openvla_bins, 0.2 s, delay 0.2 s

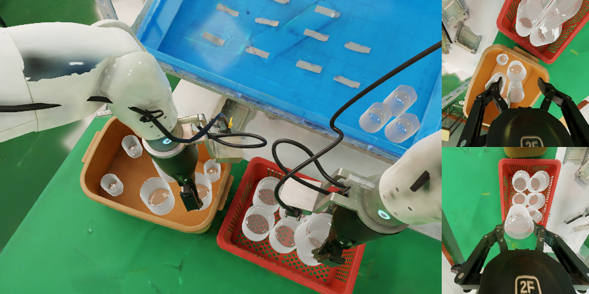R 182 156 659, -5 37 93, 37 -86 36, 65. L -52 75 767, 13 39 91, 15 90 -41, 90. Camera 886, 0 -38 -92

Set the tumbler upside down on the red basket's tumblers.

129 127 129 127 129 127 65 128 129 131 129 126 129 242
